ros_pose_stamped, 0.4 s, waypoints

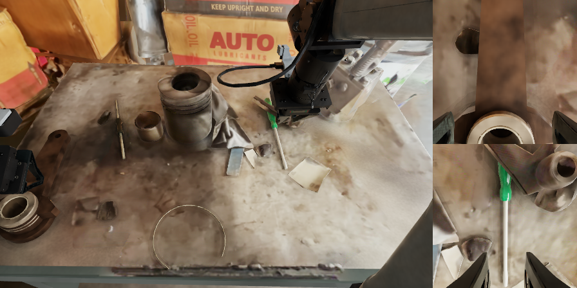R 385 -205 86, 24 2 -97, 5 -100 -1, 29. L 244 296 86, 37 1 -93, -1 -100 -1, 75. Camera 1 -37 463, 64 -3 -77, -3 -100 1
right_pose: {position: {x: 0.3849, y: -0.2049, z: 0.0861}, orientation: {x: -0.992, y: -0.022, z: -0.123, w: 0.009}}
right_gripper: {position: 0.0291}
left_pose: {position: {x: 0.2436, y: 0.2955, z: 0.0862}, orientation: {x: -0.982, y: 0.004, z: -0.190, w: 0.004}}
left_gripper: {position: 0.0749}

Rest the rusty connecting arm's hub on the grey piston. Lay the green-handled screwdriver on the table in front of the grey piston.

right_pose: {position: {x: 0.3873, y: -0.2038, z: 0.0831}, orientation: {x: -0.992, y: -0.017, z: -0.124, w: 0.005}}
right_gripper: {position: 0.0280}
left_pose: {position: {x: 0.2449, y: 0.2953, z: 0.0850}, orientation: {x: -0.980, y: 0.011, z: -0.196, w: -0.004}}
left_gripper: {position: 0.0743}
